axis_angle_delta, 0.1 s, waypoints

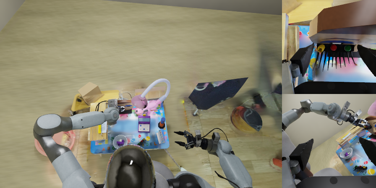R 261 -242 289, 27 96 11, 81 -17 -56, 82. L 564 144 101, 52 1 -85, 2 -100 0, 78. Camera 42 -32 1288, 47 -2 -88, -7 -100 -1

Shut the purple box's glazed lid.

right position: 0.0 0.0 0.0; rotation: 0.52 -0.83 -0.21 0.6
left position: -1.9 -0.1 3.0; rotation: 0.43 -0.45 0.78 0.6; gripper: 7.9
